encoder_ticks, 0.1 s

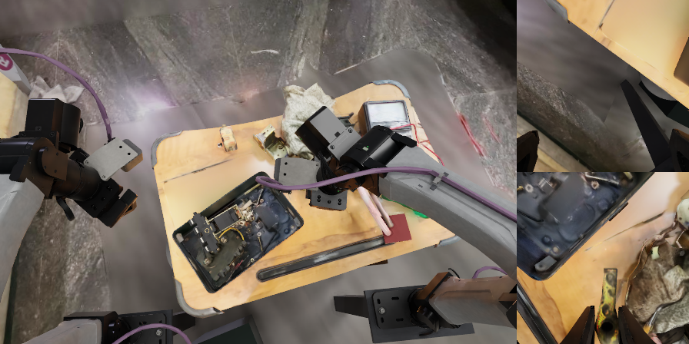R joints 38 90 66 -55 -5 -40, 240 -106 118, 9 19 -98, 98 -21 6, 15. L joints -4 81 68 -70 6 39, 258 276 159, 11 -11 -99, -69 -72 0, 88. Camera 53 21 798, 33 -3 -95, -9 -100 0
2475,3077,2803,1420,1989,1589,15,2003,2968,2818,1253,2116,2497,88

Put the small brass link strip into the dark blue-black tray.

2521,3116,2849,1376,1952,1474,11,2003,2968,2818,1253,2116,2497,90
